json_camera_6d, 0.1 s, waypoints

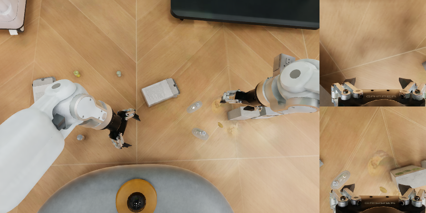R 256 -5 694, -14 15 98, 96 26 10, 87. L -88 93 699, 38 35 86, 31 -92 24, 89. Camera 776, 11 -22 -97
{"right": {"position": [0.256, -0.005, 0.694], "rotation": [0.244, -0.952, 0.183, 0.960, 0.265, 0.095], "gripper": 0.087}, "left": {"position": [-0.088, 0.093, 0.699], "rotation": [-0.875, -0.175, 0.452, 0.306, -0.922, 0.237], "gripper": 0.089}}

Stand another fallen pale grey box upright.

{"right": {"position": [0.187, -0.015, 0.694], "rotation": [0.425, -0.890, 0.166, 0.889, 0.445, 0.107], "gripper": 0.087}, "left": {"position": [-0.088, 0.093, 0.699], "rotation": [-0.874, -0.176, 0.452, 0.308, -0.922, 0.237], "gripper": 0.090}}
